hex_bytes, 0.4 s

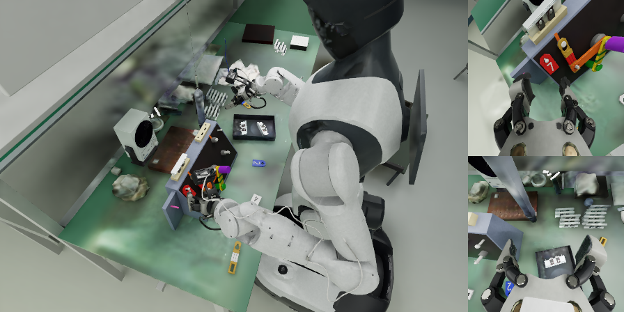R -27 787 952, -80 56 19, 25 3 97, 120. L -128 790 440, -59 55 59, 80 32 50, 53. Camera 995, 0 79 62, 100 0 0

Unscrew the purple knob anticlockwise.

80080080080080080000088CA2B8A478B861B4591C
